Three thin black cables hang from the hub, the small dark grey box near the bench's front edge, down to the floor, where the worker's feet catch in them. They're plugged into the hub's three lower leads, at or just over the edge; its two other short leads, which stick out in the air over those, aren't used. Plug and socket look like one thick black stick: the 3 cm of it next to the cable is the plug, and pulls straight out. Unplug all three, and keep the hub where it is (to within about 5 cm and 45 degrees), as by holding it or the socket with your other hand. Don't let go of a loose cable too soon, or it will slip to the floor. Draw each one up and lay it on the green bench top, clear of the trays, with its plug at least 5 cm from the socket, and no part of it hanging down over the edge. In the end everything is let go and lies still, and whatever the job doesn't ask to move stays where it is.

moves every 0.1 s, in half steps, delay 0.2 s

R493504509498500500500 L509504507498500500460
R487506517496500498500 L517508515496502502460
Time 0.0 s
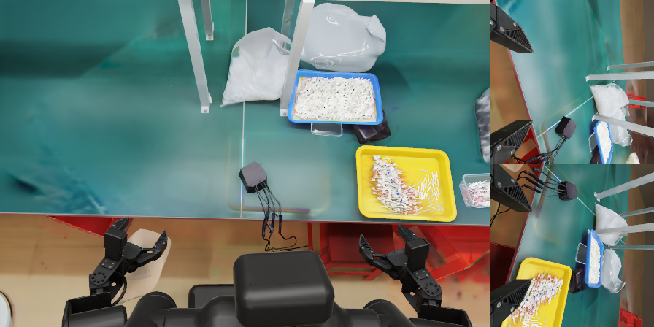C570 R598766297481559578597500524108e588720165 L437766302528558576594497467109e438728174

R480504524496498498500e556504520 L526506520498504502460e451500518
R478502524e562498522 L524506520498504502460e447496518
R481508519494498498500 L521512515494504502460
R481508517494498498500 L521512517494502502460
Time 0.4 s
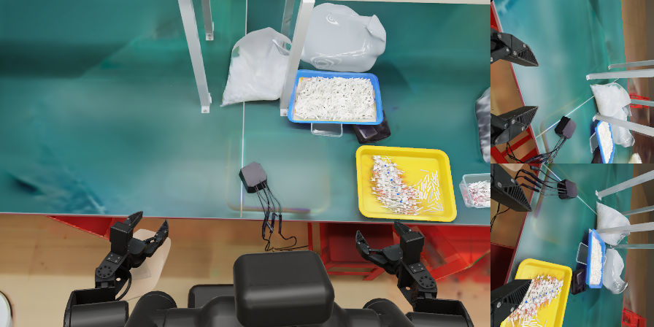C570 R595767301482561577597499524108e594722169 L440768305528560575594498466063e433729177

R482500523498498498500e540516531 L526506520498502502464
R482502521496498500500e543512533 L528506522498504500478e464512533
R483506519 L526506520496504500489e460512535
R487504521498500498500 L517510519
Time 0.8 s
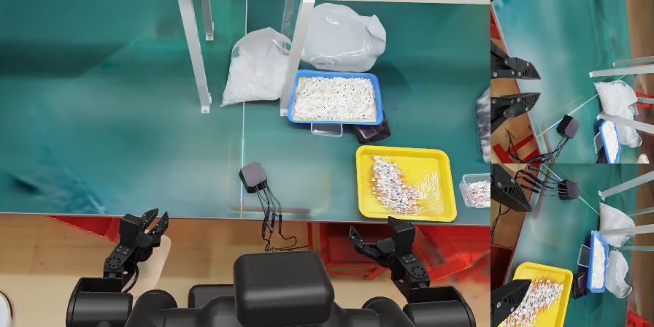C570 R592769304482565574597500524108e601725174 L445770309528563572594498465018e427732182

R483506519496500498500 L519508519496502502500
R484504523496498498500e527526544 L523510518
R482502525e529524546 L524506522498502502500
R487504521496500498500 L523508518496504502500e477518544
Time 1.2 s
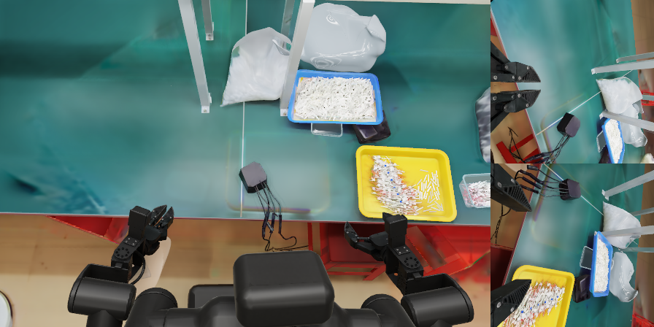C570 R589771308482567572597500524108e606731182 L448772312528566570593498464015e421736190

R483506519 L522508520e475516548
R486500525498498500500e524522548 L520508521496502502500
R483506521496498500500e528514548 L523510518496502502500
R490506523496500496500 L524506522498502502500e486518551
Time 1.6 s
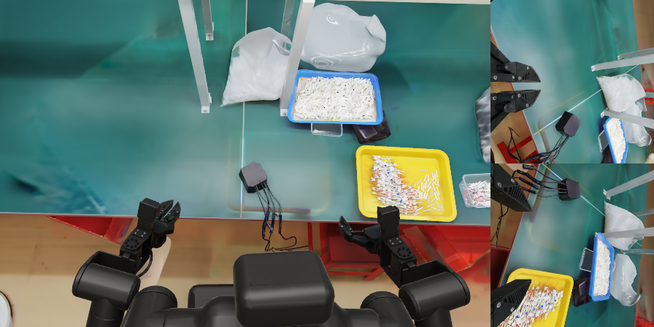C570 R585772311482569570597500525108e609736191 L453775315528569567593498463015e418740199

R485506521496500498500 L522508520496502502500e482512549
R484502523496498500500e523508546 L517508519496504502500
R483504521e531500546 L519508519496504502500
R489506521496500498500 L523512518
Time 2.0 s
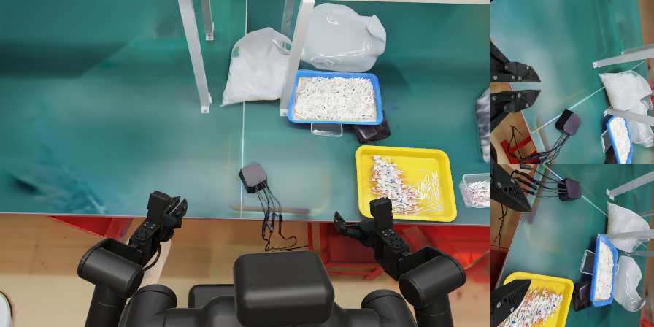C570 R582773316483572567597500525108e612741202 L457776320528571565592499461015e418745209

R483508519494500498500 L526508520496502502500
R484502525e525496546 L523510516e494510549
R484504523498500500500e539480537 L525506518498502500500e487502543
R487514515494498498500 L519514513494502502500
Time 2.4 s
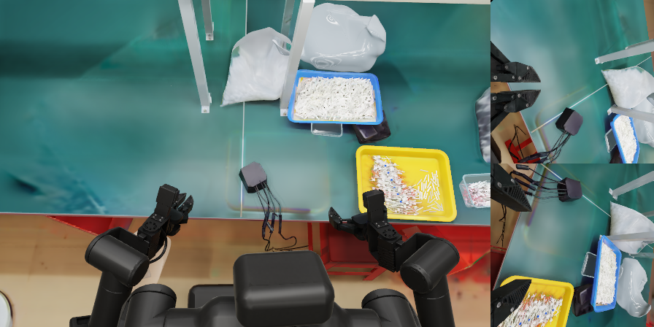C570 R580774319483574566597500525108e615742210 L462778322528573563592499460015e419749217

R483510517494498498500 L523514512494502502500
R483506519e527486544 L527510516496502502500e505510542
R483504521496500498500e537472539 L527510512496504502500e497502538
R487512513494498496500 L521514511496504502500
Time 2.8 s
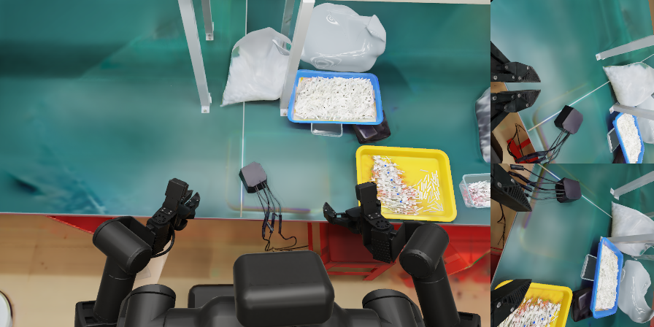C570 R577775323484576563597500525108e620740218 L466781325527576560591500459015e419751225

R483510517494498498500 L525516506494502502500
R481508517e517488541 L527516506494502502500
R483508519496500498500e519484541 L525516508494502502500
R485510513494500498500 L525514506496502502500
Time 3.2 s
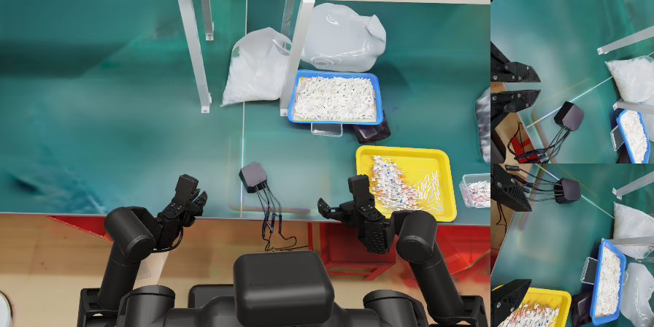C570 R573777326484578560597500525108e624738226 L471784326526578557591500458015e420751231

R483508515494500498500 L524516502e493496519
R481508517 L526516498498500500500e491494511
R479508518496498500500 L524520494
R481510515494498500500e501496538 L526518496496498500500
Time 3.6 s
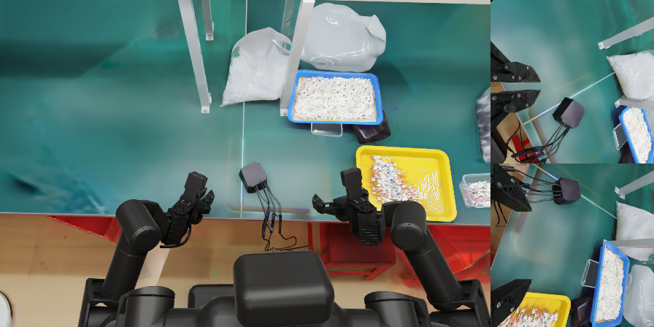C570 R570779328485581557597500525108e625737233 L476787327526579555591500458015e421752235

R483508515e501494538 L526516496
R483508515496500496500 L528516496e481488509
R481510513 L524518494500498500500e467480508
R479508516496498498500 L517522489
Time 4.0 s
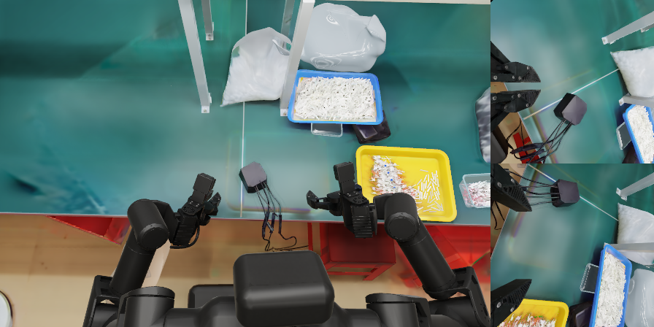C570 R567781331486583554597500526108e624737240 L481789327526580555591499459015e422753236

R481510513494498498500 L525520486498500502500
R481508513 L523518488498498502500
R479508512496500500500 L525518486e487492509
R479510510e492498527 L521518484498498500500e478486508
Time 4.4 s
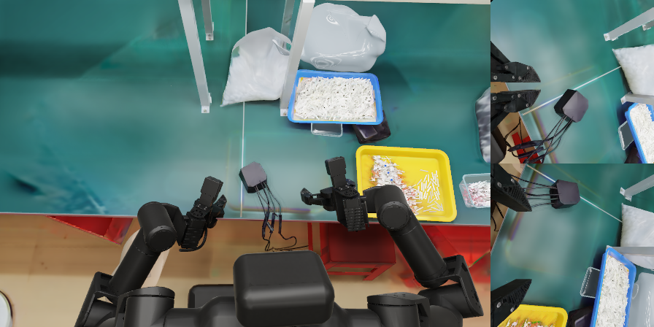C570 R562783334486585551596500527108e621738246 L485793325523581555592501460015e419751236

R479510512498498498500e494498527 L517520483
R481510511498496498500 L523518484498498500500
R481508511 L521518484
R481510509496498498500 L523518482e506504496
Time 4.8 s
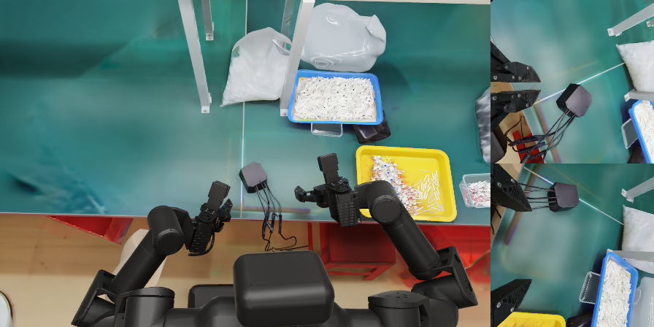C570 R558785336486586549596500528108e619739250 L489796322522581555592501462015e419751237

R478512508 L521518480496498500500e504502496
R477510510498498500500 L519518481
R479510510498498500500e492498523 L521516482
R479510510496498498500e492494525 L521516482
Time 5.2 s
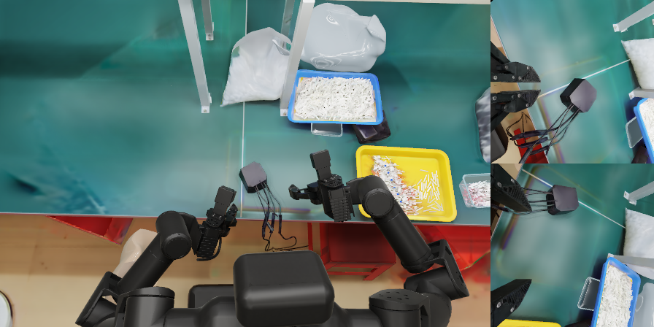C570 R554786337486587548596500529108e616740255 L493800319521582554593500463015e421752235

R478510508 L521518480498498498500
R476510508498498498500 L521518480
R478510508 L520518478
R480510507498496498500 L522518478498498500500
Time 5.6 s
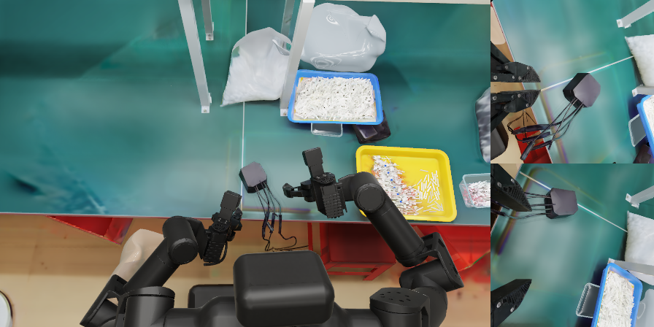C570 R549789339486588546595500530108e613740259 L497803316521582554593500464015e423753233

R480512505 L523518480
R478510506498498500500 L521518480
R476512504496498500500e489496521 L519518481498498500500
R476512506e490494523 L522518478e523510484
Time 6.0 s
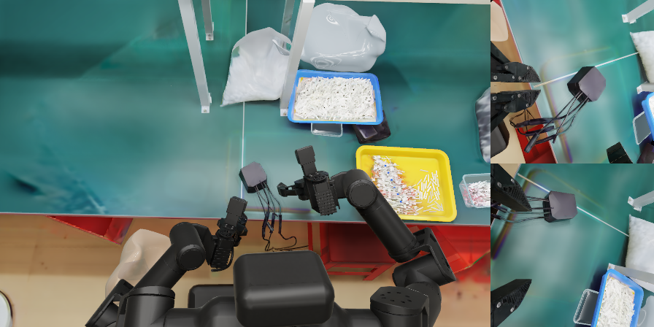C570 R546790340485588544595500532108e610741262 L500806313520582554594500465015e426755231

R478510506498498498500 L522516478
R478510504496498498500 L520516478496498500500
R478510504 L521518480
R476510504498498498500 L523516482
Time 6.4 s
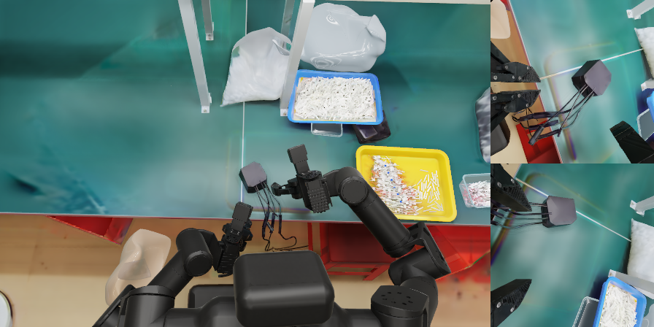C570 R541792341486590542594500533108e607741265 L504809309519583553594500467015e429756228

R478512504 L522518478
R478512506498498498500 L522516478498498500500
R478512504496498500500 L521516480
R478510504496498500500 L523514482498496500500
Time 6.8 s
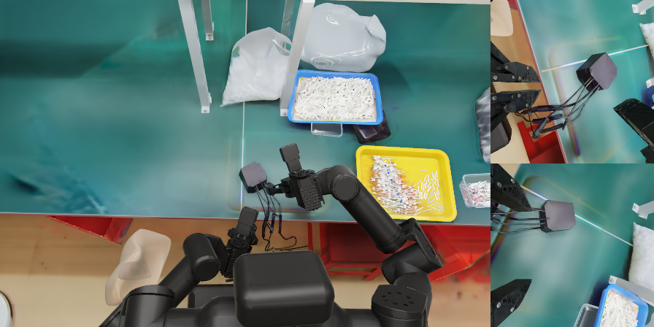C570 R536795342486590540594500534108e603741268 L508812305518583553595500468015e432757226

R478510504498496498500e489494517 L525514482
R478510504e487494517 L529512480
R478510506498498498500 L525512482498496500500
R478512504 L523512484
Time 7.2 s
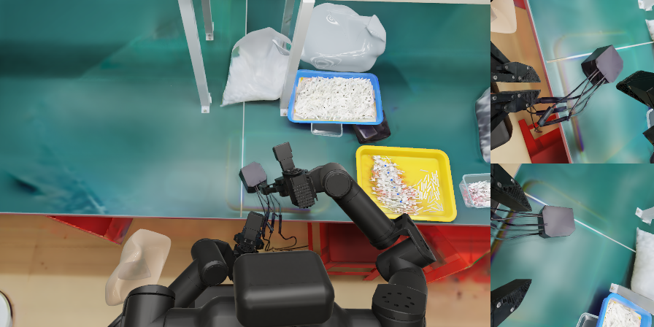C570 R532796342485591539593499536108e600741270 L512814303517583553595500469015e436758224

R478510504498498500500 L527510484500494498500
R478512502496498498500 L527508486500492500500
R476512504 L531508482500492500500
R476510504498498498500 L529506484500492498500
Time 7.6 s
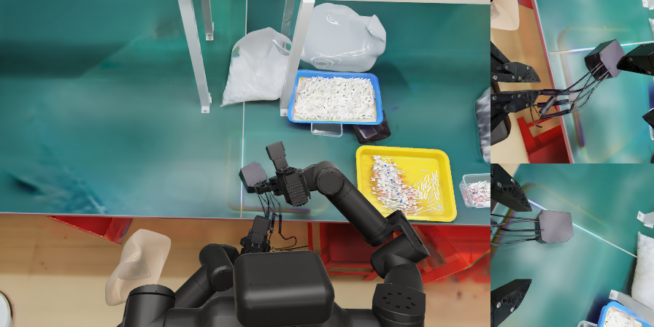C570 R528799343486592537593500537108e597741273 L517816300514583553597501474015e440759222

R478510504 L527508482500492498500
R478510504498498500500 L527506486500492500500
R478510502496498500500 L527504486500492500500e519504507
R482510503 L525502490500492500500e513504509
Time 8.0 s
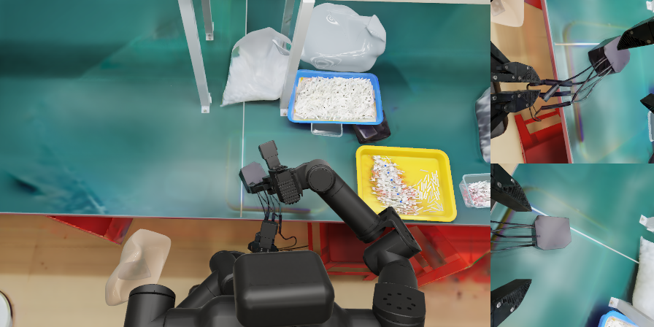C570 R523801344486592535592500538108e592742275 L522817298511583555598500480015e445759220

R484508501498498498500 L522504492500494500500
R486508501e493490515 L522502492500494500500
R486506503e497488514 L520502493
R490506503498498498500 L518502493500496500500
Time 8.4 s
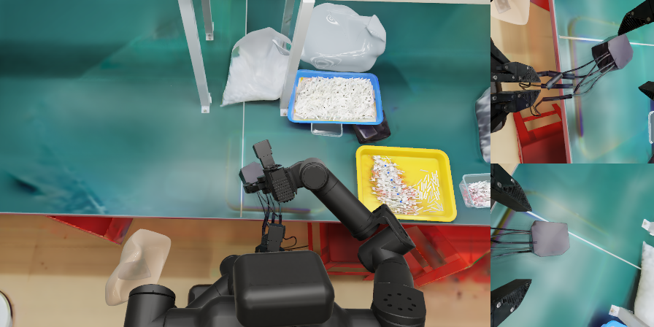C570 R520802344486593534592500539108e589741277 L526817297508583556599500486015e449760220

R492506501 L514502495
R490504501 L514502493500496500500e505502508
R490506501 L514502493e503502510
R492506501 L512500495502498500500
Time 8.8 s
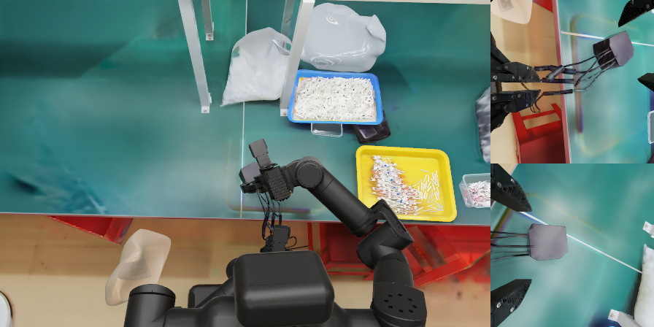C570 R518803344486593533592500540108e588740279 L530817295506583556599500489015e452760220

R494504500 L510500497
R494504500498498500500 L510502495500496500500
R492504503e501488512 L510502495
R494504502e501488512 L512502493500496500500
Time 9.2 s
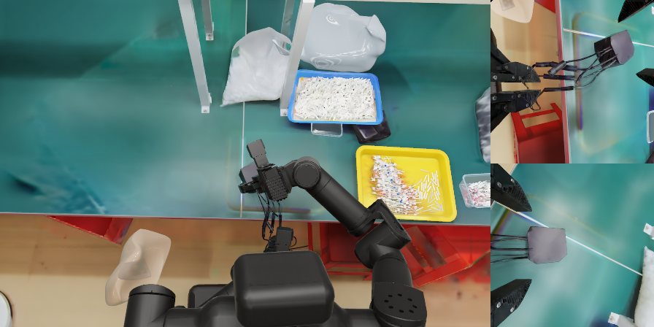C570 R517804344486594532592500540108e587739280 L531817295505582557600500490015e453760220

R496504502 L510502495e505502508
R496504500 L512502493e503502510
R494504500 L508500499500498500500
R494504502 L510500497
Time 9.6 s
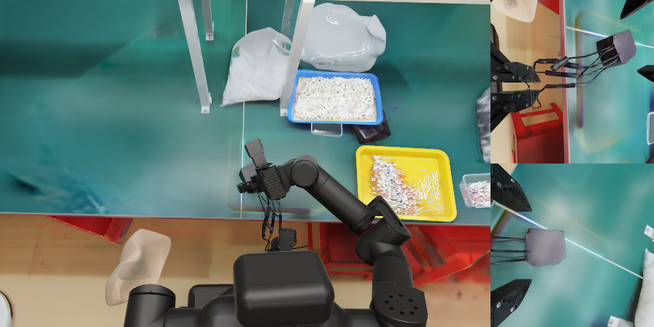C570 R515804345486594532591500541108e587738281 L533818294504582557600500492015e455761220

R494504502 L512500497500496500500
R494502500498500500500 L508502495
Re501490510 L504502496
Re505492508
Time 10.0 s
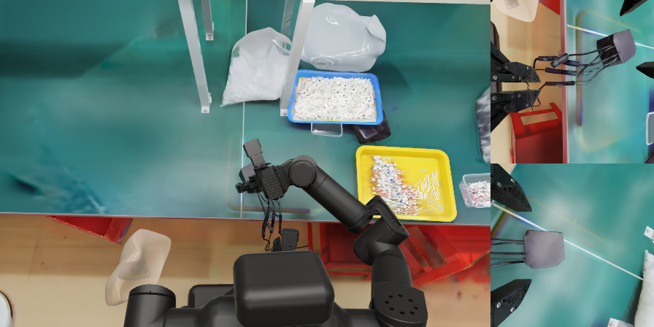C570 R514805345486594532591500541108e586738282 L535818294503582557600500494015e457761221

R504502502
hold
hold
R500512506 L498502506
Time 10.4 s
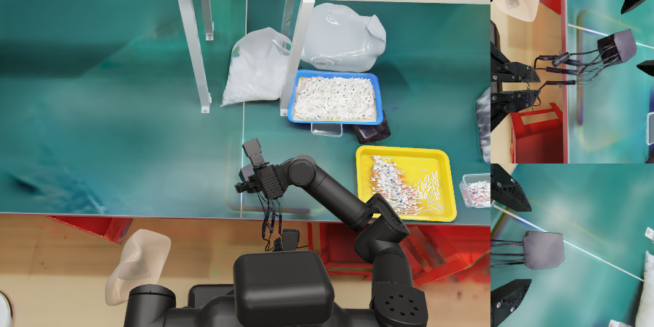C570 R514805345485594531591501541108e586737283 L535818294503582557600500495015e457761221

R499520512 L499506512
R497522514 L497506516
R497520512 L497506516502502500500
R499514508 L499504512
R496514506500500498486 L497506512
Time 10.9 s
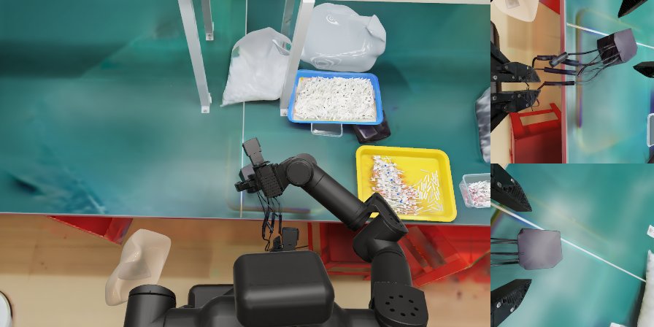C570 R514809348486594531591501541108e585737283 L535819296503582557600500494015e457761222

R496514506500500500486 L497506514e492502525
R496514504500500500489 L497506514e490504527
R498514506500500500495 L497506516
R496514504e501490508 L499506512
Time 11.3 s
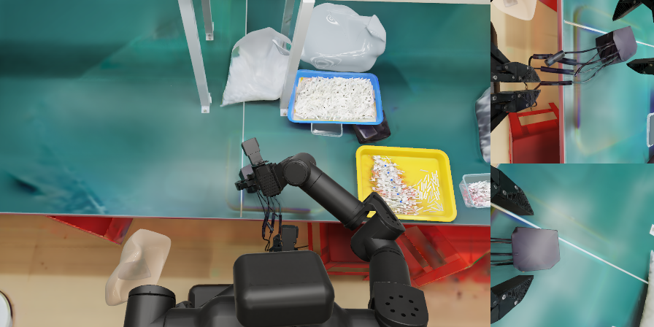C570 R514812349486594531591500541095e584737284 L535820298504582558600500494015e457761224

R498510504e503490510 L499504510
R502510504 L499502510
R500510504 L501502510500502498500
R498508504 L501502508e493502519
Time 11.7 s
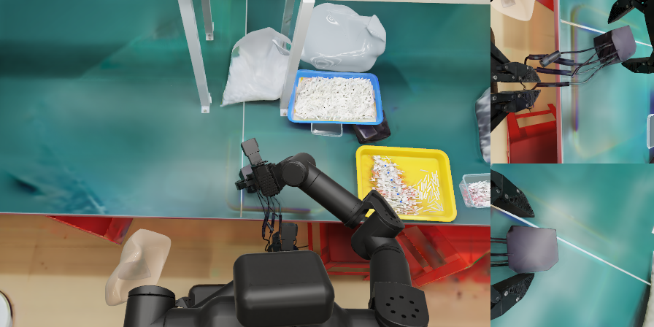C570 R513814349486594531591501541094e583736285 L534821300504582558600500494015e456761227

R496502502502500500466 L499504510e493502521
R498500500502500500466 L497504512
R500500498500500500473 L499504510
R502502498500500500483 L501504510
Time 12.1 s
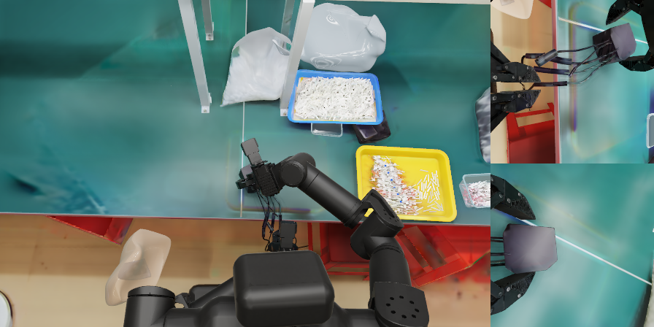C570 R513815350486594532591500541079e583735285 L534822301504582557600500493015e455762229

R500502500500500500483e505490508 L501504512
R500502498500500498483e505488510 L501504512
L501504512e497500520
L501502508e495500520
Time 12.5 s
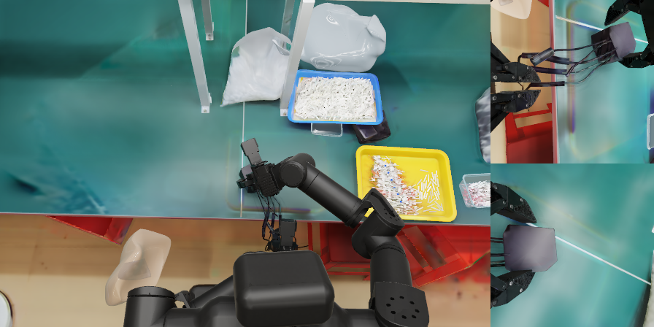C570 R513815350486594532591500541079e584735285 L535823303504582557600499493015e455762231

L499500508
L498502504
L498502504500500502485
L498502502500500502485
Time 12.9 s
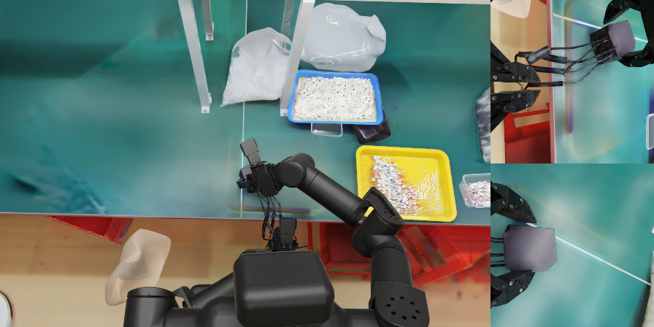C570 R513815350486594532591500541079e584734286 L535823304504582558600500493015e455762233

L500500502500500500491
L500500500500500500493
L500500500500500500493
L500500500500500500493
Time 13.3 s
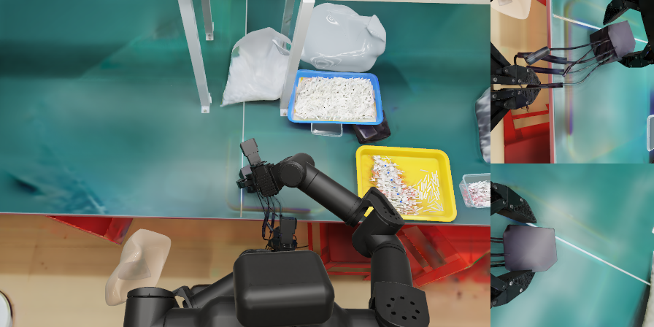C570 R513815350486594532591500541079e584734286 L534823304504582558600500493008e455762233

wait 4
L499500492
L499502482
L500504472
L501506464
L506506466
L505508460496504498493
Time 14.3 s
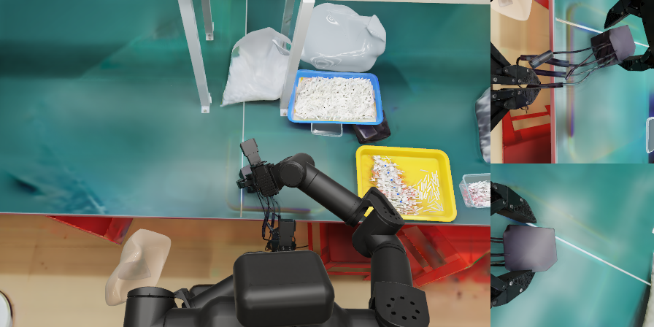C570 R512815350486594532591500541079e584734286 L533823302502581559600501495008e454762231

L498502470
L492502473
L494502472
L485496485500504500493
